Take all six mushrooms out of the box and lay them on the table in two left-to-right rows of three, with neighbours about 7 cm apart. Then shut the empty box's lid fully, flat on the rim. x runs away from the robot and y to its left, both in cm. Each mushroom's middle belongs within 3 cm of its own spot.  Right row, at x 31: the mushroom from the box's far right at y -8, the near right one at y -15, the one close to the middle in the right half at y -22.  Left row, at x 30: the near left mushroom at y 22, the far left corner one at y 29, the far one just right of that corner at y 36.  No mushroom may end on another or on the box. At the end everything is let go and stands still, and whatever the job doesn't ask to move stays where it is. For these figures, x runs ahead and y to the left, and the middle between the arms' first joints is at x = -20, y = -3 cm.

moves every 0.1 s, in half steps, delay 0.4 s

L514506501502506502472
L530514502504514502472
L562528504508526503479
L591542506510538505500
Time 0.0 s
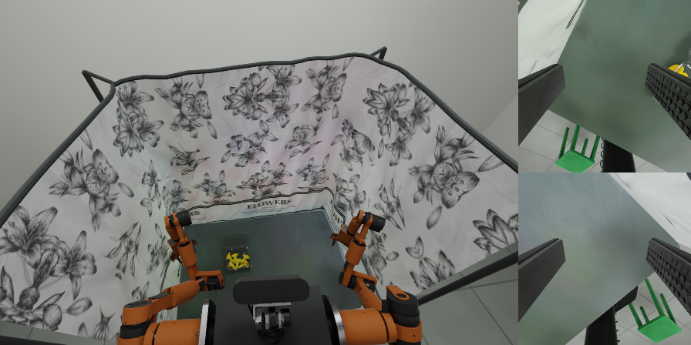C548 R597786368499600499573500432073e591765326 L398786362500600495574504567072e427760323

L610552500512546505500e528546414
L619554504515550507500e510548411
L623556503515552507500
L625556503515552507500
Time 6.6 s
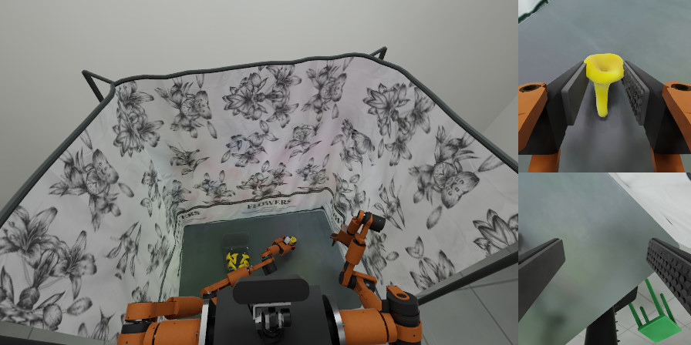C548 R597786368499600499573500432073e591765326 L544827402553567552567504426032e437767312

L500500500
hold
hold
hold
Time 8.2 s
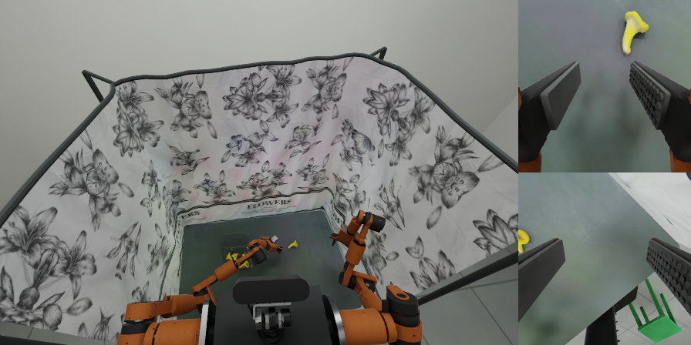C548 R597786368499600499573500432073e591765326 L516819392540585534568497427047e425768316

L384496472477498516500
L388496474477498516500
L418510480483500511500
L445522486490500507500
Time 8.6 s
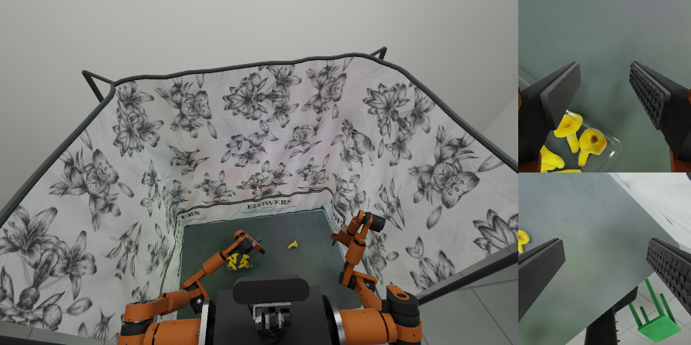C548 R597786368499600499573500432073e591765326 L490818385528595517570492429047e414766321

L473528492
L496530498
L502518500
L500504498
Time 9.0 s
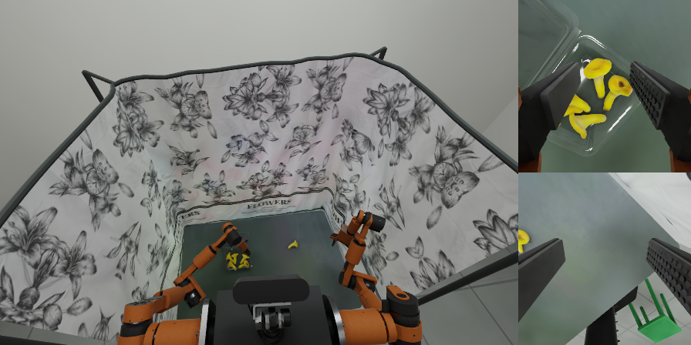C548 R597786368499600499573500432073e591765326 L470818380519598504571489431047e406764324

hold
hold
hold
L500514504
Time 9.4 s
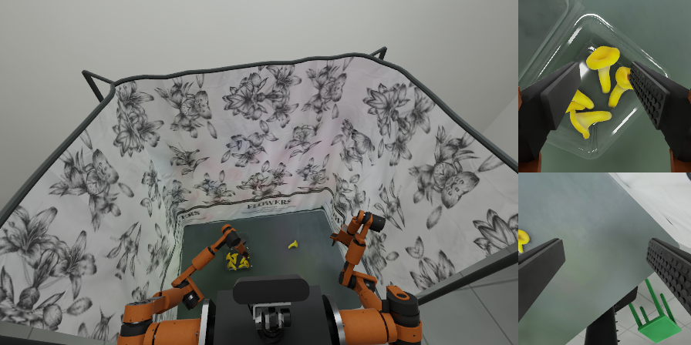C548 R597786368499600499573500432073e591765326 L467823380517598502572489431047e404765322

L500526506
L502540502
L506550502
L508540499
L506524500
L502512500500498500495
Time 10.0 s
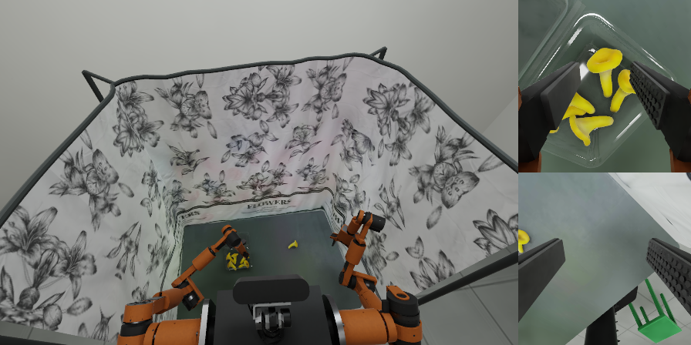C548 R597786368499600499573500432073e591765326 L467827380518598502571489431047e404765322

L500504500500498500495
L500500500500500500493
L500500500500500500493
L500500500500500500493
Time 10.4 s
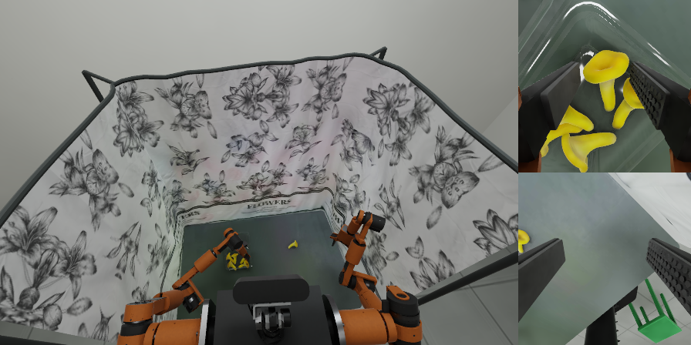C548 R597786368499600499573500432073e591765326 L468834380517598502572489431047e405766320

L500500500500500500493
L500500500500500500493
L500500500500500500495
L500486500500500500495
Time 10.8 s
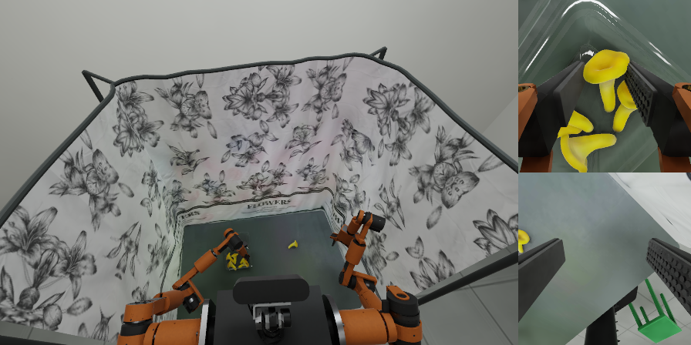C548 R597786368499600499573500432073e591765326 L468835380517598502572489431038e405766320

L500474500500500500507
L502452502
L504432504
L510448505
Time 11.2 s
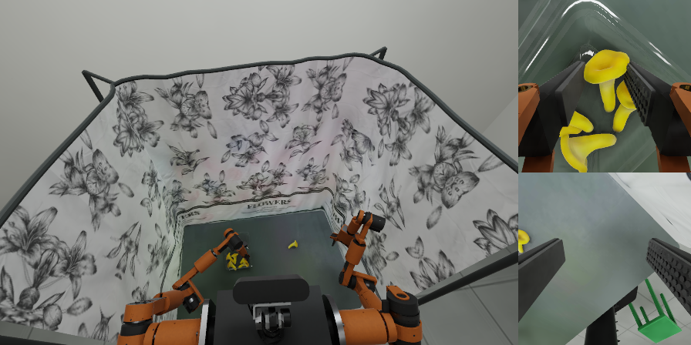C548 R597786368499600499573500432073e591765326 L468835380517598502572489431037e405766320

L515468507
L510484505
L502498500
L500500500
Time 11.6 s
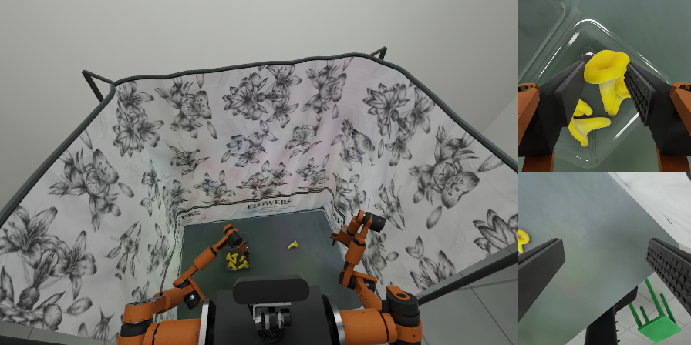C548 R597786368499600499573500432073e591765326 L469824381517598503572489431037e406765323

hold
L512500505
L523500510502502500500
L550498525506506500500
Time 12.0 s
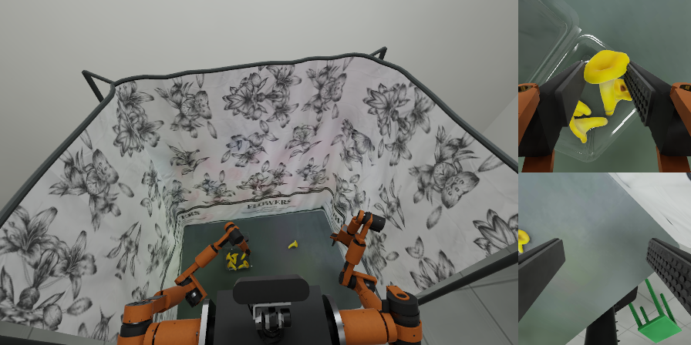C548 R597786368499600499573500432073e591765326 L471821382517598503572489431037e408763325

L575498537508508499500
L593502544510510499500
L606506549512512497500
L608516551512512497500
L604528551512512499500e576450531
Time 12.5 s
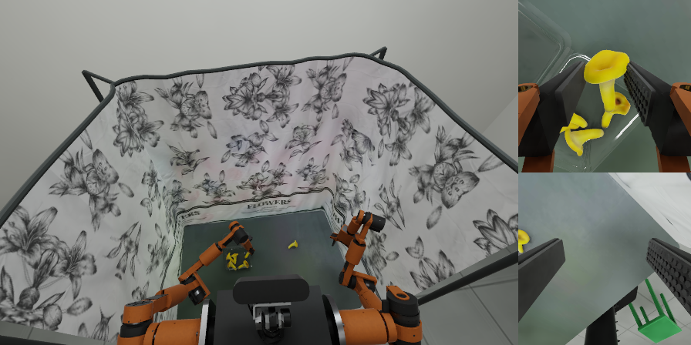C548 R597786368499600499573500432073e591765326 L478821385517598504570491429037e413761327

L579540535510510499500e558462520
L552544524508508499500
L525536512
L504528502
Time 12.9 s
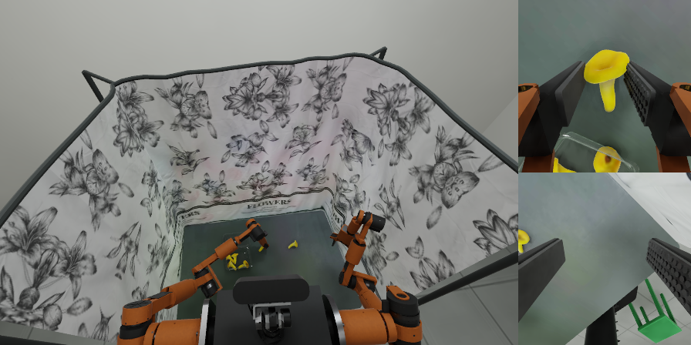C548 R597786368499600499573500432073e591765326 L500825395519598511564496423037e428754333

L502514500500500500515
L500504500500500500515
L500500500500500500512
hold
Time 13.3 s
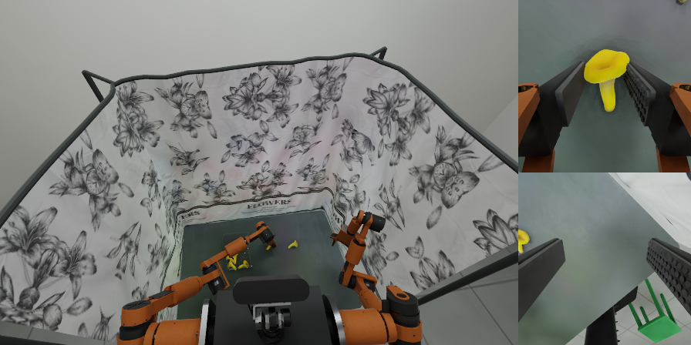C548 R597786368499600499573500432073e591765326 L510833400520597514560499420037e436749335

hold
hold
L498486500500504500500
L494470498498506502500
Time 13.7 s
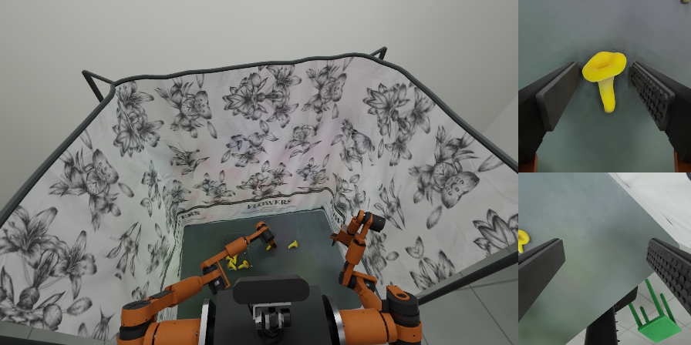C548 R597786368499600499573500432073e591765326 L510834400520597514560500420050e437748335

L475450484496510506500
L458434471497514510500
L428448451495518512495
L403466433493522513495
L395480427493522513493
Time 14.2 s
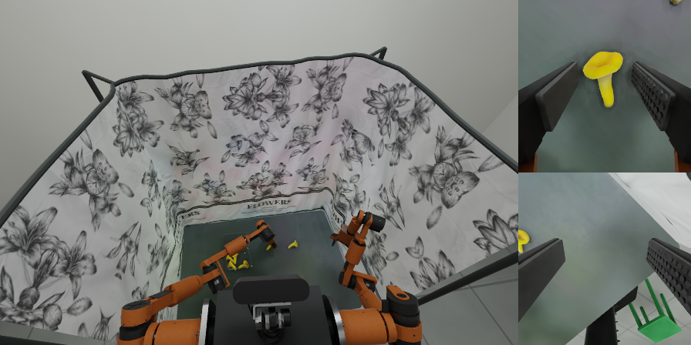C548 R597786368499600499573500432073e591765326 L509829399519597513557500418051e435748336

L391484427495522514493e432542469
L393490427495520514493e441544460
L395496427493520513493
L414510442495516510493
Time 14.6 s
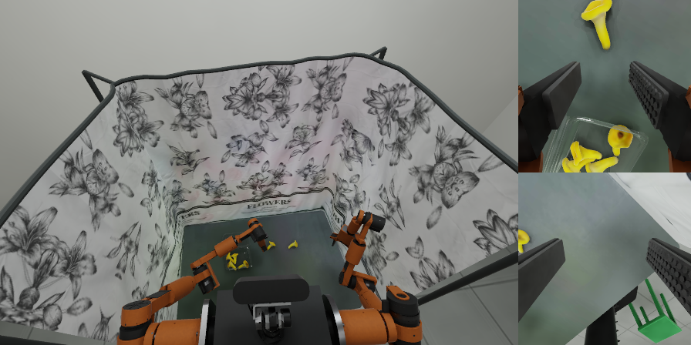C548 R597786368499600499573500432073e591765326 L493818388512599507544501410045e423752335

L437520458496510506493e471534458
L466530476498506504493e497534456
L491536491500500502493
L498520496500500500493
